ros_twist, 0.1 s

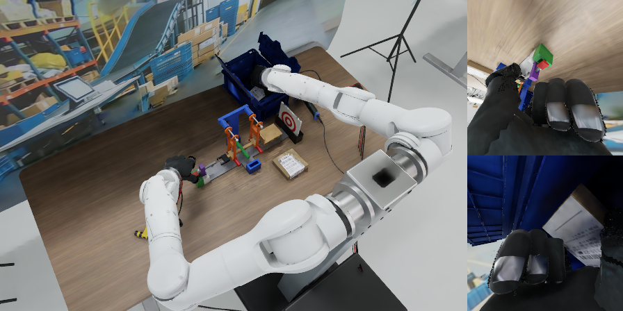R 661 -280 92, -7 -34 -94, -100 6 5, 58, tips -31 -96 195, -25 -183 195, -19 -128 102, 4 -122 105, 16 -120 95. L 451 241 130, -21 -46 -86, 96 -27 -9, 47, tips -28 105 196, -28 168 200, -21 118 118, -1 114 120, 10 115 110. Camera -109 453 1187, 43 -31 -85, -58 -81 0

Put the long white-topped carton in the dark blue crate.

right_twist: {linear: {x: 0.006, y: -0.002, z: -0.023}, angular: {x: 0.00, y: 0.00, z: 0.00}}
right_gripper: {position: 0.054}
right_thumb: {thumb_x: 0.000, thumb_y: 0.000, thumb_z: 0.000}
right_index: {index_x: 0.000, index_y: 0.000, index_z: 0.000}
right_middle: {middle_x: 0.000, middle_y: 0.000, middle_z: 0.000}
right_ring: {ring_x: 0.000, ring_y: 0.000, ring_z: 0.000}
right_little: {little_x: 0.000, little_y: 0.000, little_z: 0.000}
left_twist: {linear: {x: 0.000, y: 0.000, z: 0.000}, angular: {x: 0.00, y: 0.00, z: 0.00}}
left_gripper: {position: 0.046}
left_thumb: {thumb_x: 0.000, thumb_y: 0.000, thumb_z: 0.000}
left_index: {index_x: 0.000, index_y: 0.000, index_z: 0.000}
left_middle: {middle_x: 0.000, middle_y: 0.000, middle_z: 0.000}
left_ring: {ring_x: 0.000, ring_y: 0.000, ring_z: 0.000}
left_little: {little_x: 0.000, little_y: 0.000, little_z: 0.000}
